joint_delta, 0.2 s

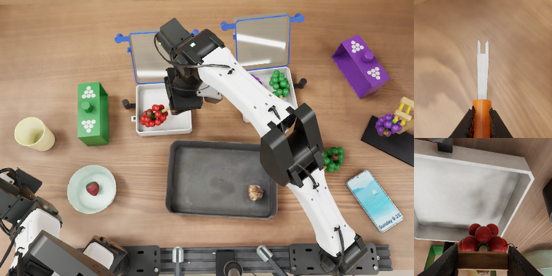R joints 39 141 132 -71 -20 118, 368 116 102, -10 36 -93, -98 -21 2, 36. L joints 53 72 17 18 -2 -1, 183 513 85, 44 66 -61, 83 -55 0, 14. Camera 28 34 902, 30 0 -95, -2 -100 -1

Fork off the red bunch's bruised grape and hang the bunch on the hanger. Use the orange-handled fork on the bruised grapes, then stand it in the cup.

R515539576464512511499 L496496512508487496486
